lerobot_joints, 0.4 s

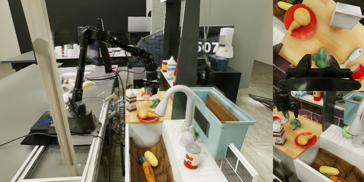R joints 33 15 10 -8 65 0, 294 168 223, 7 -10 -99, -58 80 -13, 30. Camera 189 -618 543, 4 93 -37, 100 -5 -2
{"j1.pos": 33.0, "j2.pos": 15.1, "j3.pos": 10.3, "j4.pos": -7.5, "j5.pos": 64.7, "j6.pos": 0.1, "grip.pos": 61}

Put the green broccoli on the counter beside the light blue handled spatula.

{"j1.pos": 33.5, "j2.pos": 14.5, "j3.pos": 10.0, "j4.pos": -6.1, "j5.pos": 65.6, "j6.pos": -1.1, "grip.pos": 63}
